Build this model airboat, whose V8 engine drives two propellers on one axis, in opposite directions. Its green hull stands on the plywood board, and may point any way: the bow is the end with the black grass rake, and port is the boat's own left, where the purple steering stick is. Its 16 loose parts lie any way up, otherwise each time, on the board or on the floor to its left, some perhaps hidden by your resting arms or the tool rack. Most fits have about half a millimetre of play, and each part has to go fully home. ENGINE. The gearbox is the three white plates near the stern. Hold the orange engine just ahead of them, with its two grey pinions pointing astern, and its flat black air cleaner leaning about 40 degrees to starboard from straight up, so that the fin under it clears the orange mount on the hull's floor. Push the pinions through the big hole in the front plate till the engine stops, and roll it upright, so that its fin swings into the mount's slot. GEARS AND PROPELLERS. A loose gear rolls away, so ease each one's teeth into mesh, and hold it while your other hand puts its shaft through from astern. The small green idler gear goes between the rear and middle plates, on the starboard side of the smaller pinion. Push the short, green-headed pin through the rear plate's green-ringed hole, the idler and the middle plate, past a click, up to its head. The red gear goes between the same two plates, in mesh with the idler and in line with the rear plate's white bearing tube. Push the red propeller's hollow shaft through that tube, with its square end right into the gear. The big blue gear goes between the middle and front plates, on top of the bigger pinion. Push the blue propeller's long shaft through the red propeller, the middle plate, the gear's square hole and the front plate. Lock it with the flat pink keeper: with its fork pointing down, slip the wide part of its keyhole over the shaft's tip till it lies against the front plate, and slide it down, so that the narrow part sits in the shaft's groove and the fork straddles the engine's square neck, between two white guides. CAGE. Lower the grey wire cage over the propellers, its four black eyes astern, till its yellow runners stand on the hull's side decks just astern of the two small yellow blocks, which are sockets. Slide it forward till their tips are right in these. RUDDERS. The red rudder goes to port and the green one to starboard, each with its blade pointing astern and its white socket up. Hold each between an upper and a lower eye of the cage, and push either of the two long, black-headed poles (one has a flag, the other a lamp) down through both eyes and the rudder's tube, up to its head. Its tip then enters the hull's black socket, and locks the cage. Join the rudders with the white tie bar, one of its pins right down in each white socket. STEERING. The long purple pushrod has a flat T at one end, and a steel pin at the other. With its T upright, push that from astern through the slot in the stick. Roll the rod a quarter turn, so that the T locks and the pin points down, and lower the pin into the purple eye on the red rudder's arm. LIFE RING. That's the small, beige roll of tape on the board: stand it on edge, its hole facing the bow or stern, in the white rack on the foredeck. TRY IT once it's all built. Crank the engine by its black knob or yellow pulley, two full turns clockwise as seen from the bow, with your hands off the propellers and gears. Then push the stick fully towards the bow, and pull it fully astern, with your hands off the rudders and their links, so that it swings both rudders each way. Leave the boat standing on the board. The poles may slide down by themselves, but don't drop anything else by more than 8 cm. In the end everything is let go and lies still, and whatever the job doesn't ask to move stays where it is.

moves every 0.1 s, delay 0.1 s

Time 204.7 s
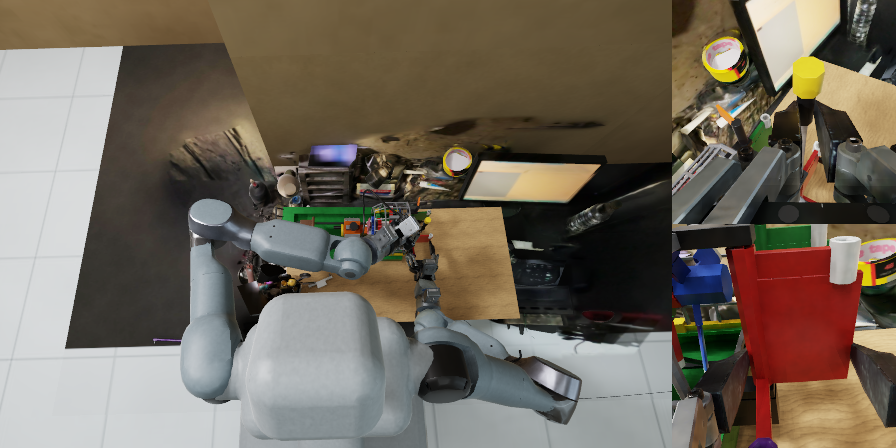C573 R567807330501526597600502498064e618726217 L562757330574549546552500415010e417713314

L500506500
L501507500e500510496
Re494505487 L500506500e500510496
Re493505486 L499506500
L500507499500501501490
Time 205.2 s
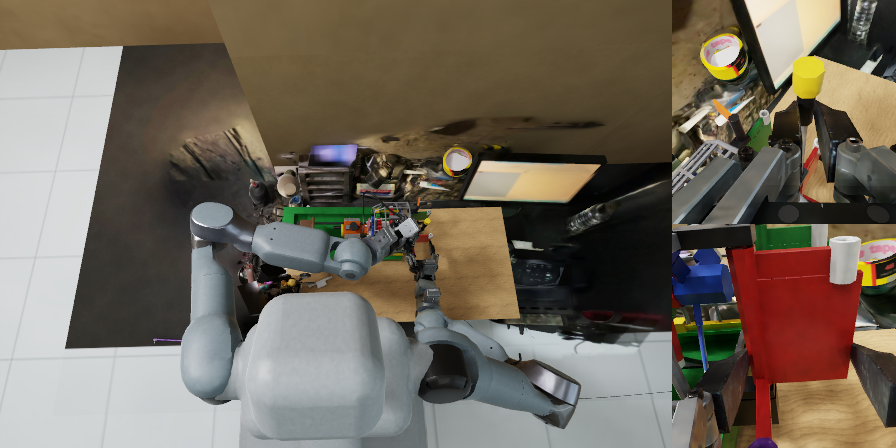C573 R567807330501526597600502498064e617726215 L562760330574549546552500415010e417715312

L500506500
L499504500
L499502500e500506498
Le500506498
hold
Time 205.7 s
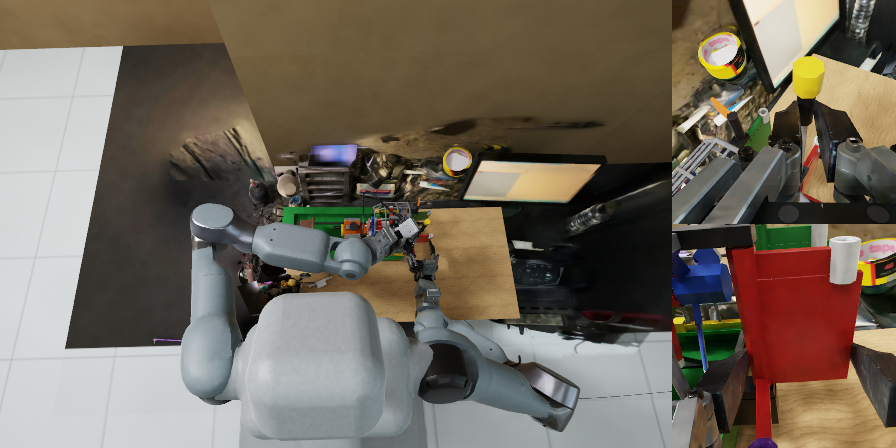C573 R567807330501526597600502498064e616727214 L563761330575549545551501414010e417716312

hold
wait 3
L500504500
R500501500 L500507500
L500506500
Re495503492 L500506500
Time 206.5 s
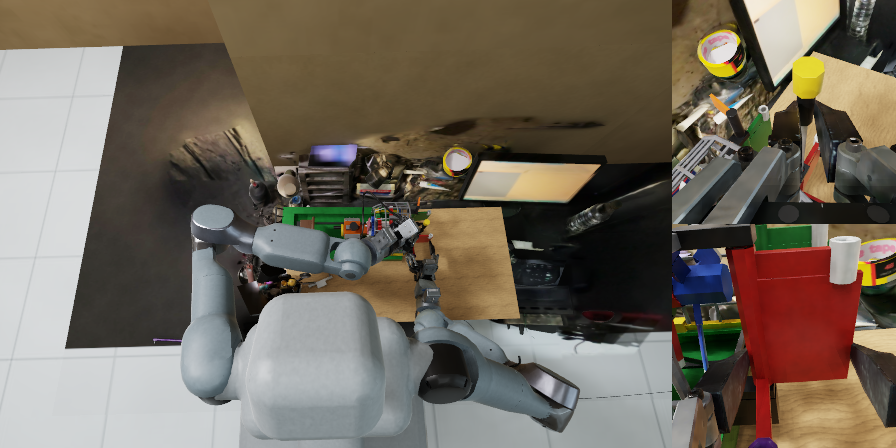C573 R567807330501526597600502498064e616727213 L562762330574549545551501414010e417718311

Re494504490 L500507500
L500507500e499510495
L500507500e499511495
L500508500
L500507500
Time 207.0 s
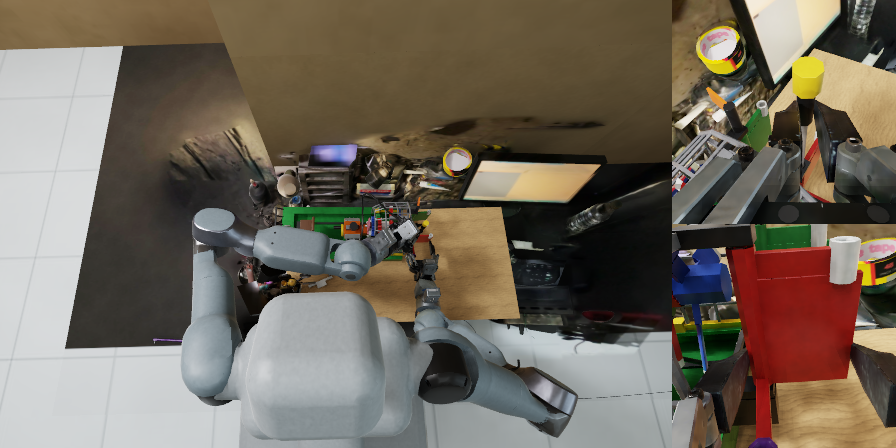C573 R567808330501526597600502498064e614728211 L562765330574549545551501414010e417720310

Re494504490 L500508500
L500500500
L500500500500500500490
hold
hold
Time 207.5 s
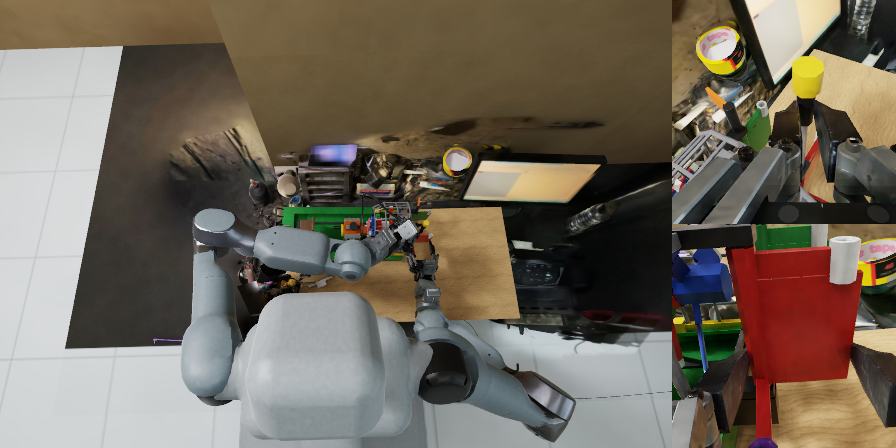C573 R567808330501526597600502498064e613728209 L563765330575549545551501414010e417721310

hold
Re503499504
R500500500500500500514 L499504500
R500500500500500500507 L499506499
R499500500500500500505e495503492 L499507499
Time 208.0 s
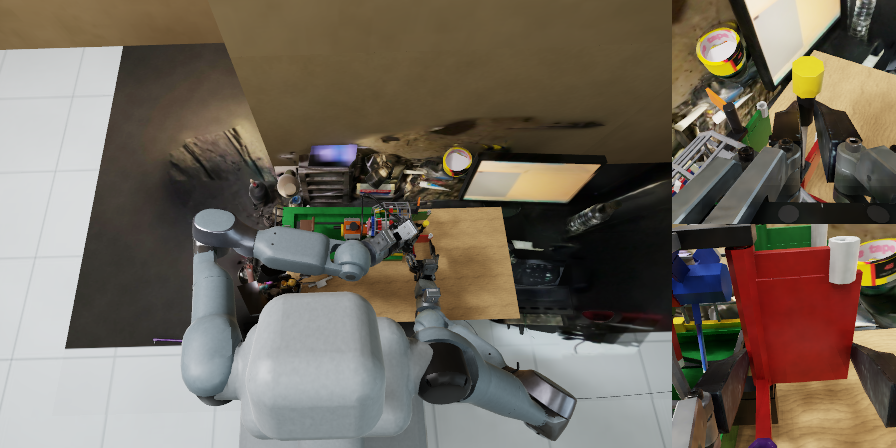C573 R567808330502526597600501498067e613728209 L563765330575548545551501414010e417721310

R497500500e494503490 L499509499
R498500500 L499512499
R500500500 L500500500500500500490
hold
hold
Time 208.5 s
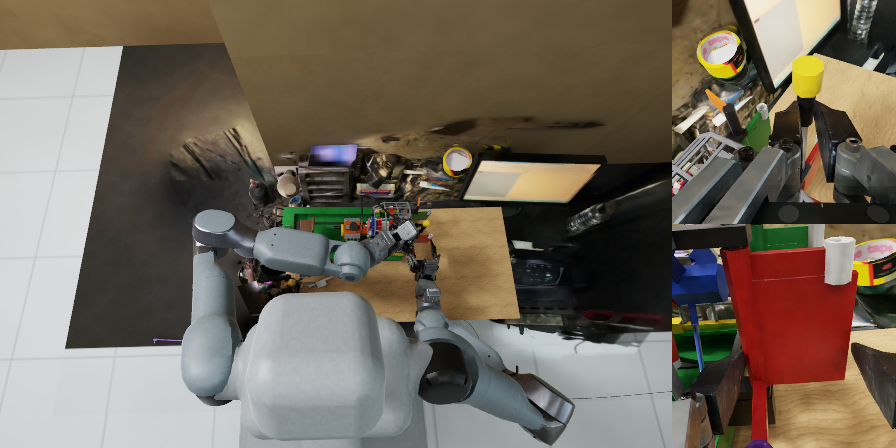C573 R567808330502526597600501498069e612729207 L563765330575547546552501414010e416721310

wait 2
L499501499
L497501499
R500499497 L498500499
R500499494e496499491
R501497484e497494485
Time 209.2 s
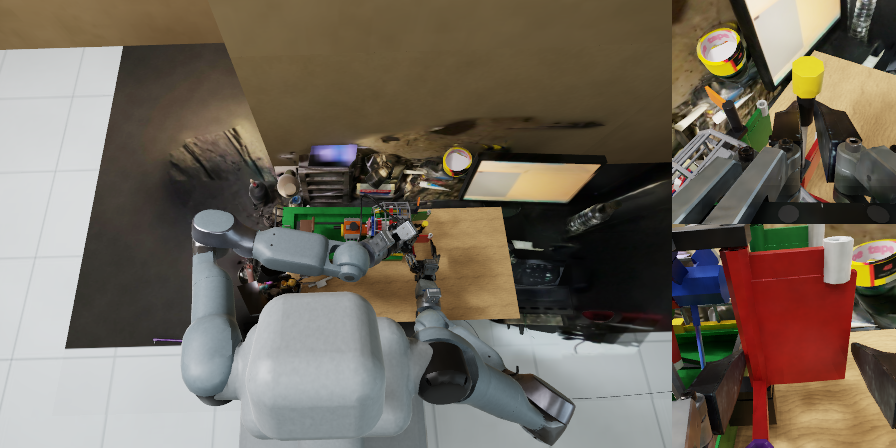C573 R567807330501525597600502499069e612728206 L562766330575548546551501414010e416721309

R503496476 Le498505497
R503497475 Le498506496
R505497478
R505499487e497494488
R505501496e496499491
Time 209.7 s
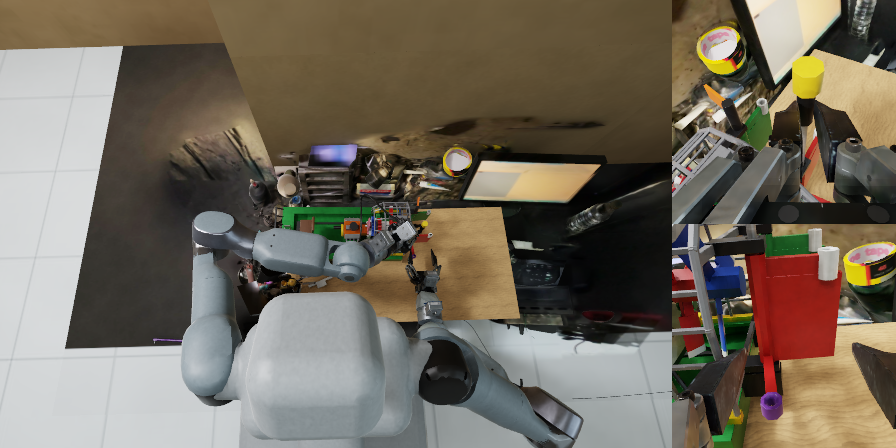C573 R566804320500525597600502499070e612724201 L562766330575548546552501414010e416723309

R506502500
R505502499
R504503499
R504503499
R504502499
R503502499
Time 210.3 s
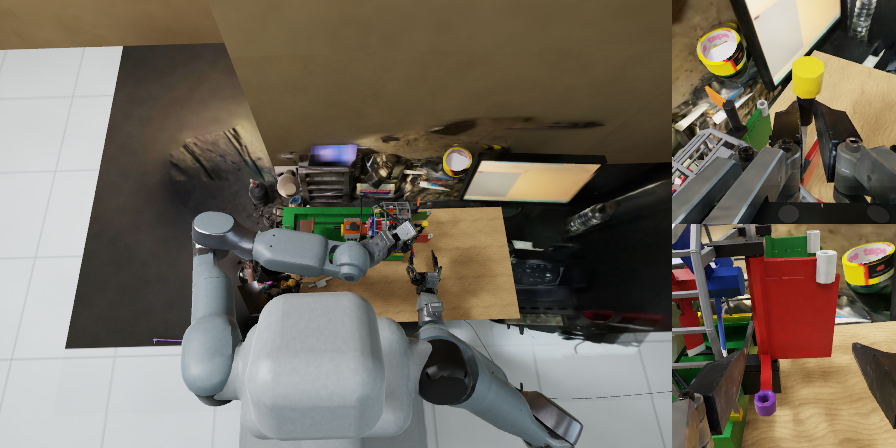C573 R567804320501525597600502499070e611723198 L562765330575548546551501414010e416723309

R502502500
hold
hold
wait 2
L500503500
L500506500
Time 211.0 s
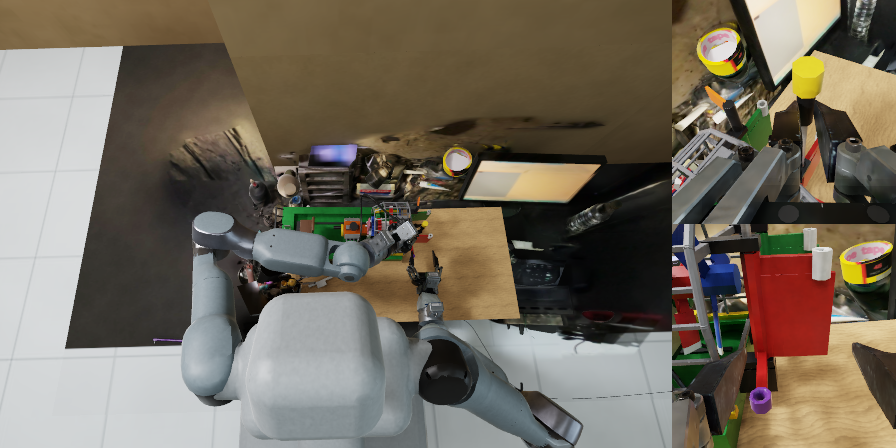C573 R567805320501525597600502499070e611723198 L562765330575548546551501414010e416723309

L500507500
L499509499
L499509499
L499508499e499508495
L500508500e499509495
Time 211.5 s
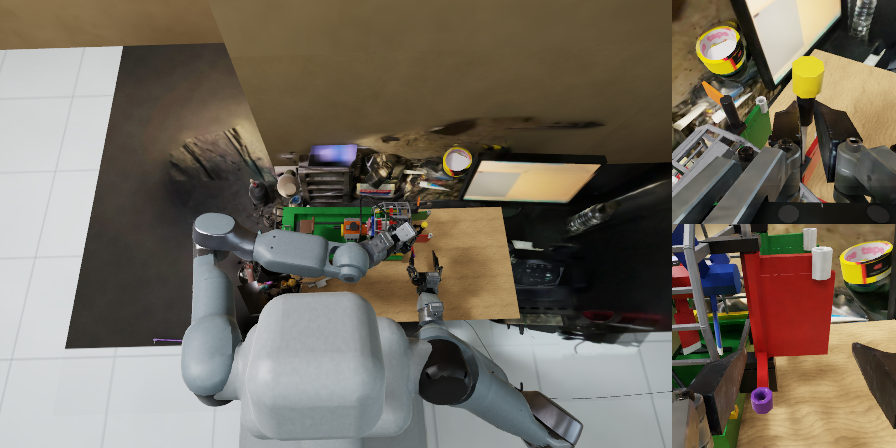C573 R567805320501525597600502499070e611723198 L562768330575547546551501414010e416724308

L500509500
L499508500
L499508499
L500509499
L499509499
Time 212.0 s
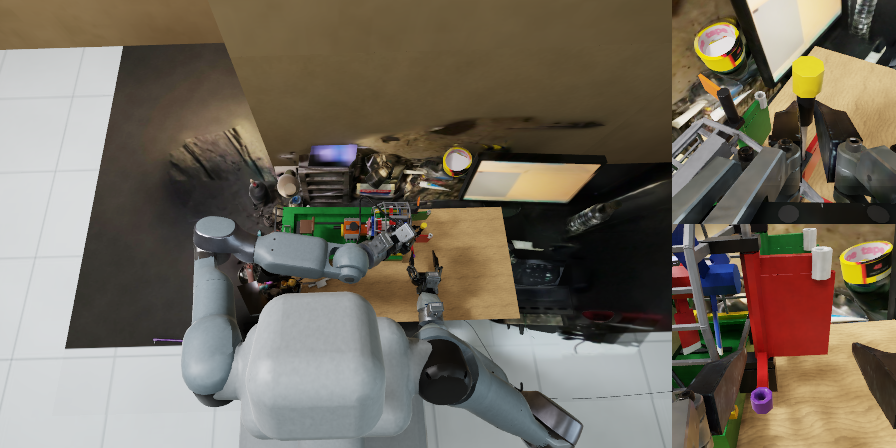C573 R567805320501525597600502499070e611723198 L562770330575547546551501414010e415727306

L499509499
L500510499
L499509499e499509494
L500509499e499509494
L500509500
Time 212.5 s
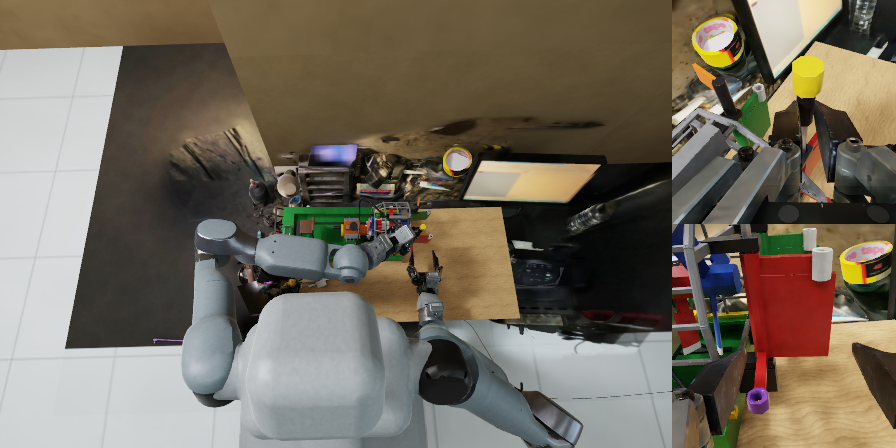C573 R567805320501525597600502499070e611723198 L562774330575547546551501414010e415729305

L500507500
L500507499
L500509499
L500508499
L500508499
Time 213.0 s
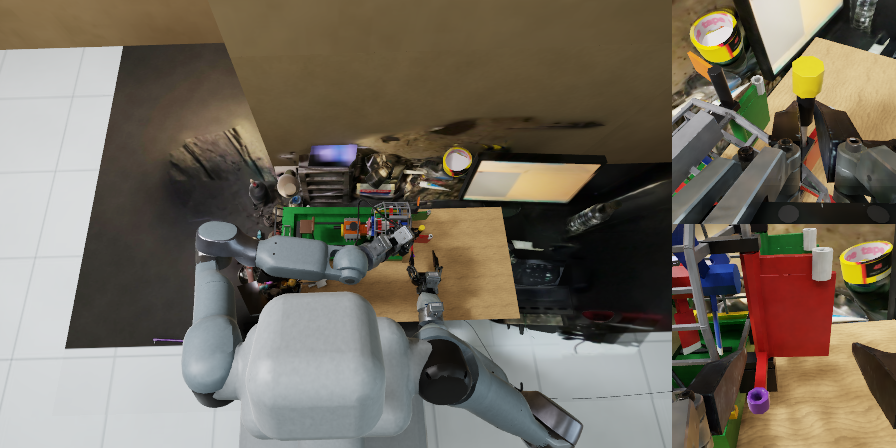C573 R567805320501525597600502499070e611723198 L562777330575547546552501414010e415730304

L500508499e499508494
L500507499e499508494
L500507500
L500508500
L500507499
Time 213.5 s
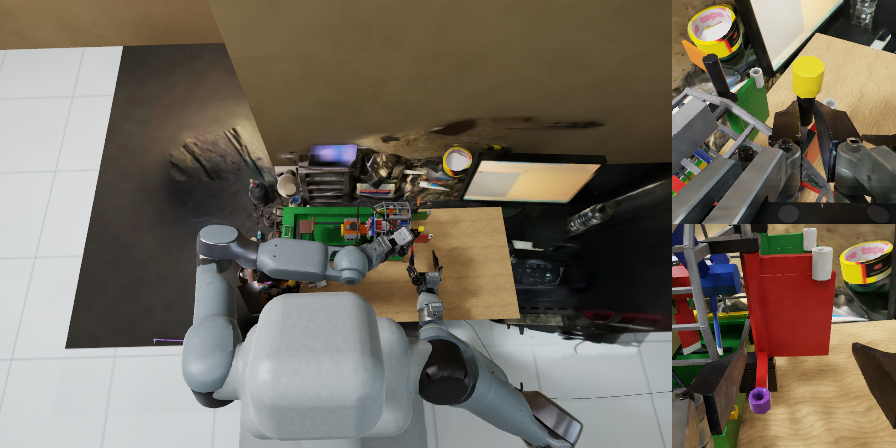C573 R567805320501525597600502499070e611723198 L562779330575547546551501414010e415733302

L500504499
L500502499
L500502499
L500502499
L500502499
L500502499
L500502500
L499502500
L499501499500500500514
L499500499500500500511
L498499499500500500508
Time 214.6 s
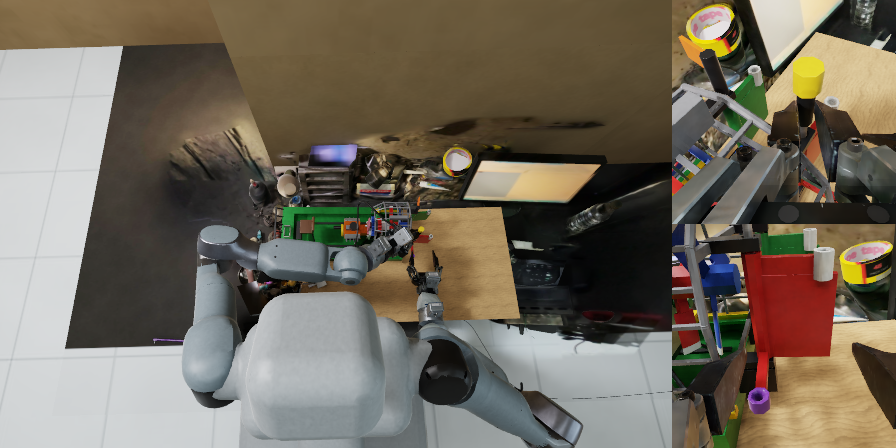C573 R567805320501525597600502499070e611723198 L563780329575547546551501414015e416733302

L496499500
L497499501
L498500501
L498500502
L499500502
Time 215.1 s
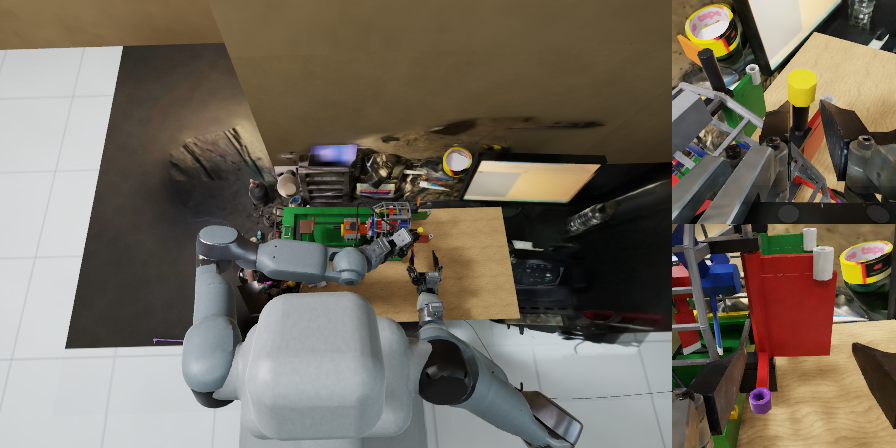C573 R567805320501525597600502499070e611723198 L562780329576547546551501414019e415733302

L499500501
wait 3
L495496498
L490491495
L487487492
L487484489
L494487491
L502491494
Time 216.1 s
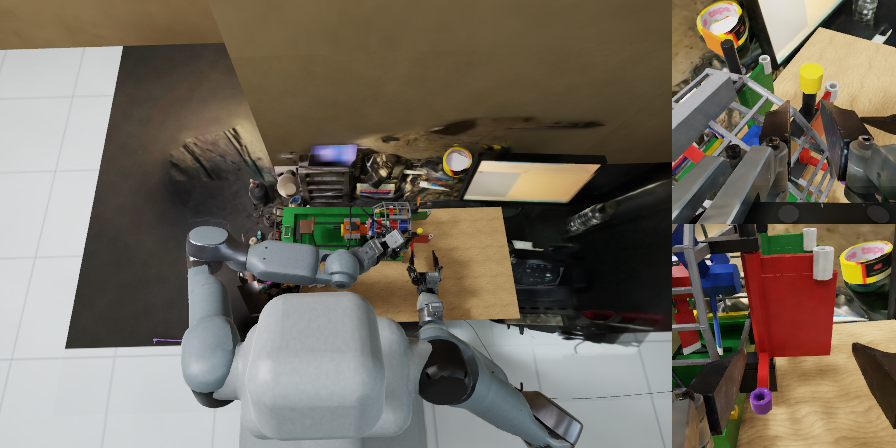C573 R567805320501525597600502499070e611723198 L555777327574548546552502415019e409731301

L504495498
L503495498
L503495498
L503497498
L502498499
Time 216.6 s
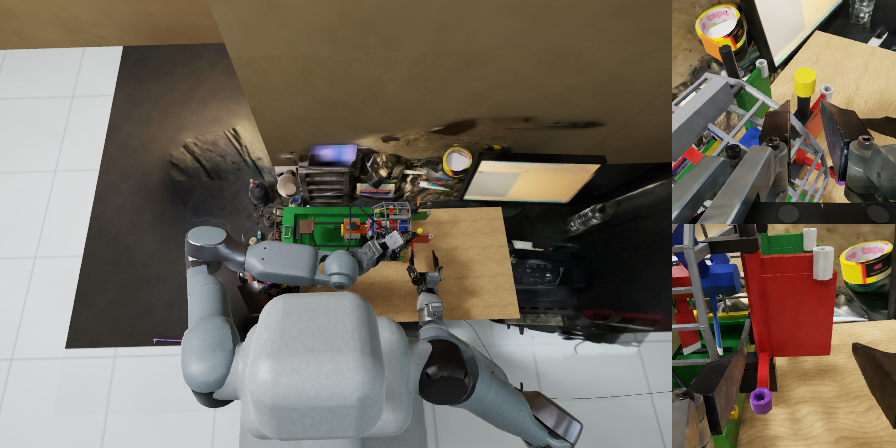C573 R567805320501525597600502499070e611723198 L555775326575548546552501414019e409731301

hold
hold
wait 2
R498500498500499499468 L492495503
R497500497499498499468 L484490505
R496500495499496498477 L470481511500500502500
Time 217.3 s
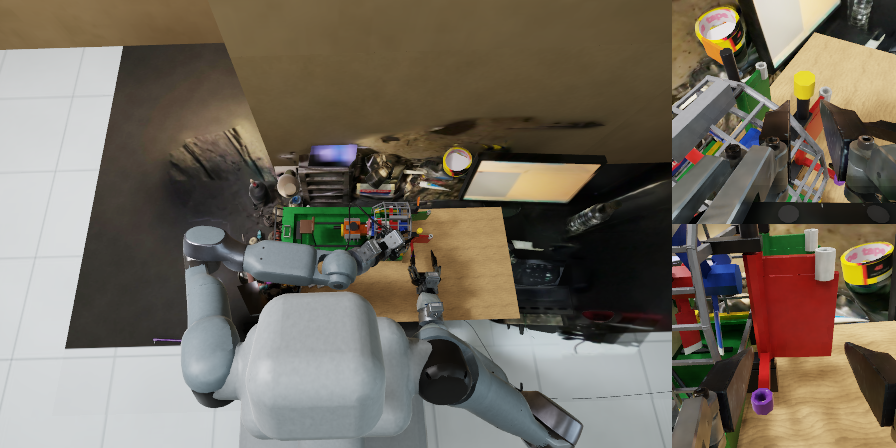C573 R567805319500525597600501499052e611723198 L554774327575547546551501414019e406729301

R494498494499495497494e501493494 L461474513499501504500
R492498493499493496500e501492493 L446476520499503507500
R491498492499493496500 L436483521499504510500e448456485
R489499491498491495500 L429493525498504514500e452453482
R486499489497489495500 L430499522497505515500
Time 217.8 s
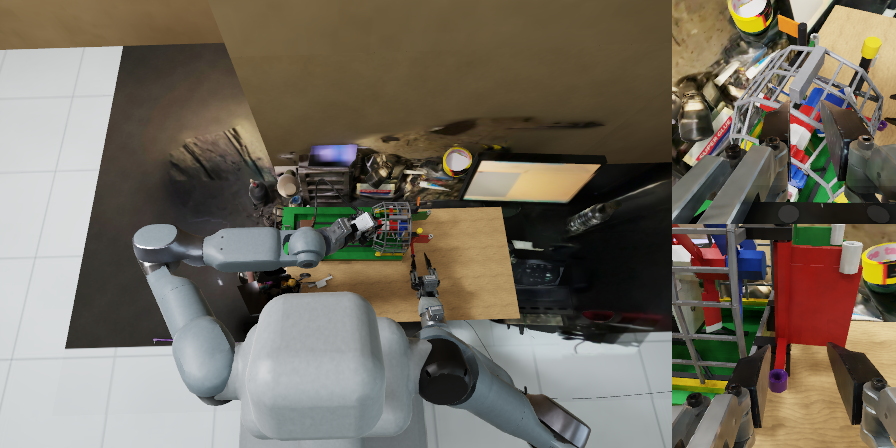C573 R564805316491528595599495510038e613719198 L528766335570559540546504412019e385712297

R483499488497487494500 L429503524498504516500
R480499489497487494500e509485505 L428507524497504517500
R477500490497486494500e508487506 L428510521497505517500e481455486
R476500491497485494500 L426512521497504517500e485457487
R476500493497484494500 L424516516496504518500
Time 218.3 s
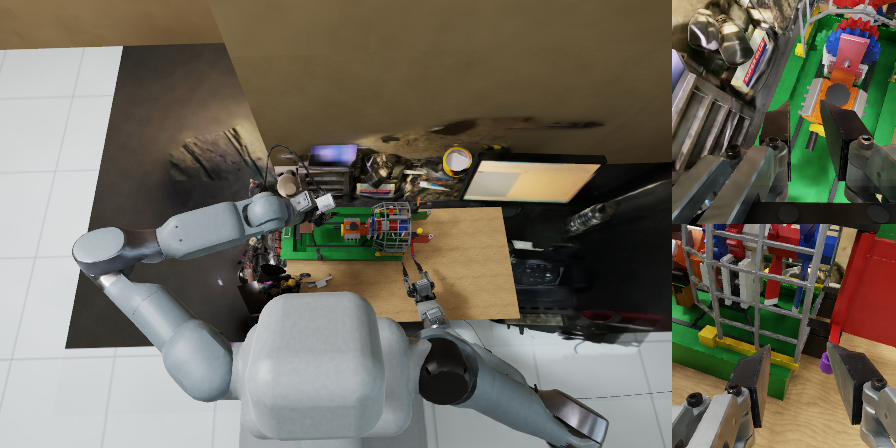C573 R554806310473536589593485534038e619711202 L492769344554579529534511407019e371690288

R474501493497484495500 L425518512497504517500
R473502494498484495500 L426521505497504517500
R473503495498484495500 L427524499496504517500
R474503496497484495500 L429526494496504516500e496478490
R473503497497484495500 L430528491496504515500e496480491
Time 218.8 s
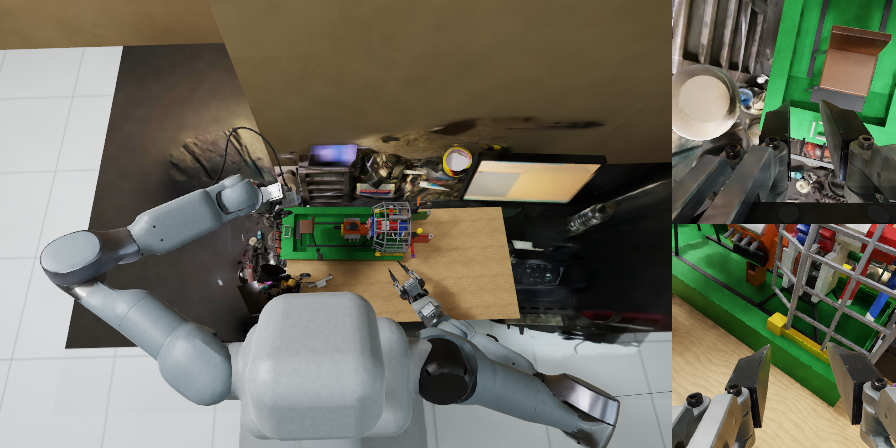C573 R541808306453545576577479560038e623708211 L456780347530594519520514403019e366678282

R473502497498484495500 L429530488496504516500
R473502497498484496500 L430530487496504516500
R473503497498484496500 L432530486496504515500
R474503498498484496500 L431530486496504515500
R475502498498485496500 L432531483496504515500
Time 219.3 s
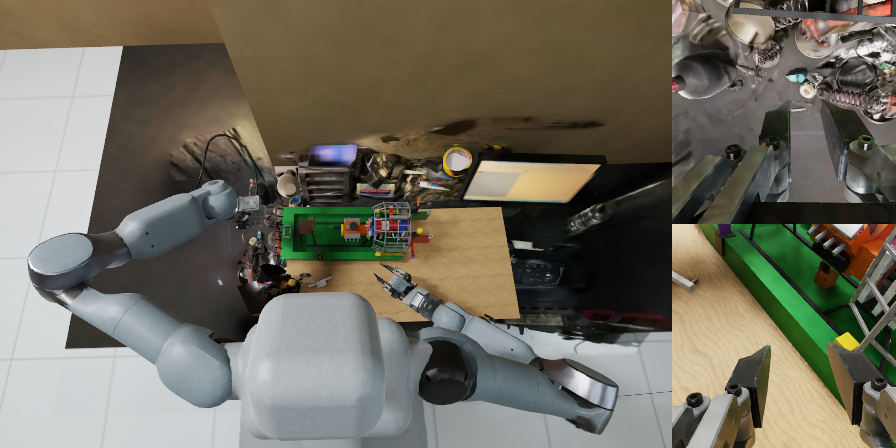C573 R528812303438554556554478581038e625709218 L420795341504599512507512401019e364672278

R475502499498485496500 L433531480496503514500
R475502498498485496500 L436533473496503512500
R476501499498486496500 L439535468496502511500
R476502499497487497500 L444537460497501508500
R476501499497486497500 L448537457498502506500e486517474
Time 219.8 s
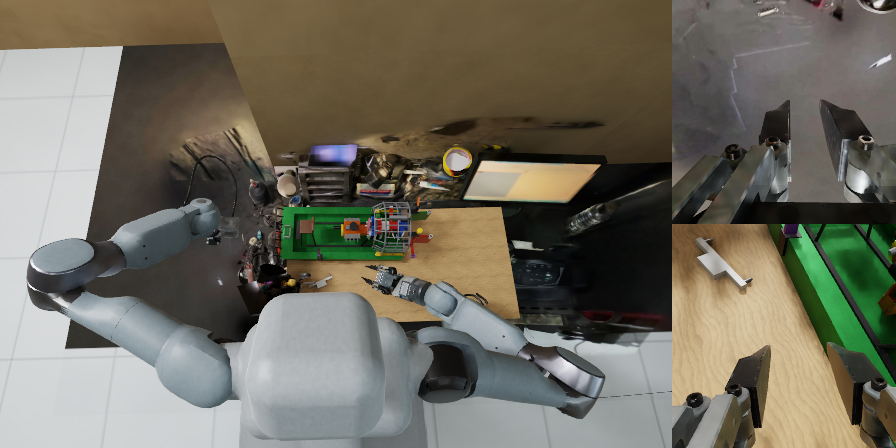C573 R516814301430562535528480594038e623717223 L388811330482598508498508400019e362674273

R479502499498486496500 L453538449498501504500e485519468
R480502500498487496500 L459538446
R479503499497488497500 L463537442
R480503499497488497500 L464536441
R481503498497487496500 L471534437
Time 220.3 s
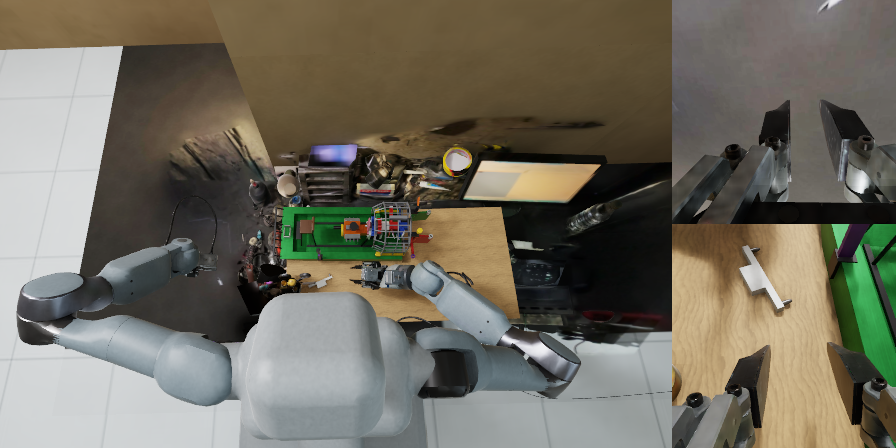C573 R506816300428568513503485599038e618729232 L366829306478597508496507400019e355681258

R481503499497487496500 L475532433
R481502499496487496500 L487527428e495511466
R482503499496488496500 L495523425e496510467
R483503500497489496500 L510516425
R485503499497490496500 L519511427
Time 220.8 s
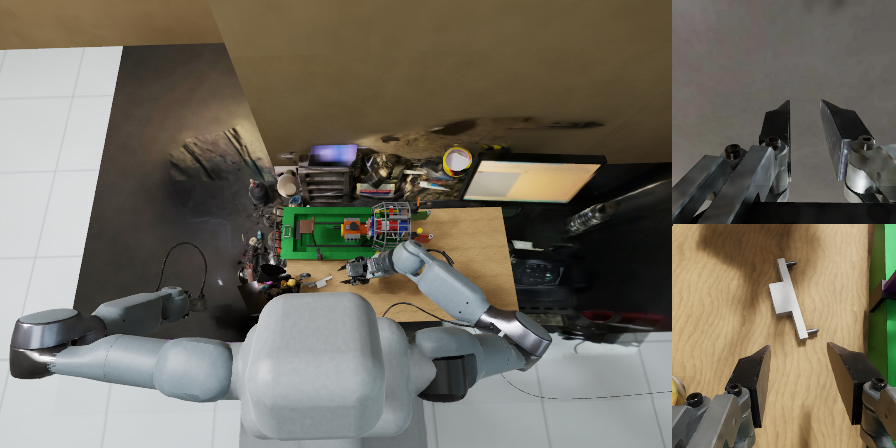C573 R496817298433574491479493598038e610740245 L358843273477597508496507400019e352686244

R487502500497491497500 L524510431
R489502500497492497500 L523511433
R492503500498494497500 L516514452
R494502500498495498500 L510518466e504521518
R496502499498496499500 L502519486e504522517
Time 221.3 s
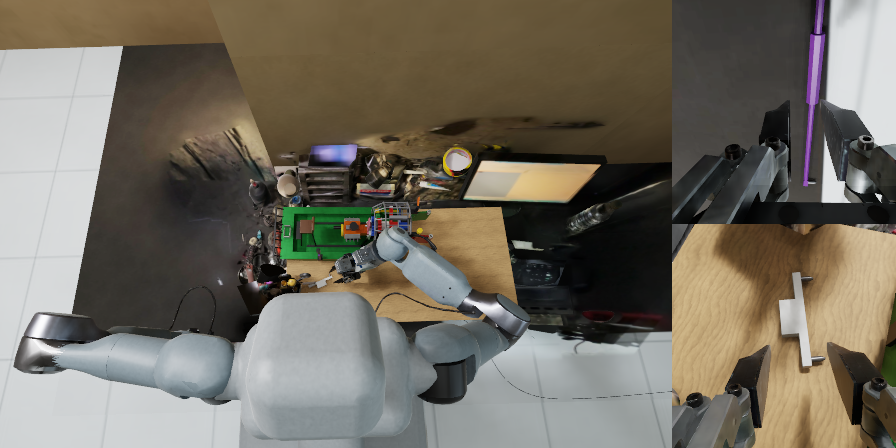C573 R490818297439576478465500594038e602745255 L367849244478597507497506400019e352690245

R497501501499497499500 L499519493
L498511499
L497504499
L497500498
hold
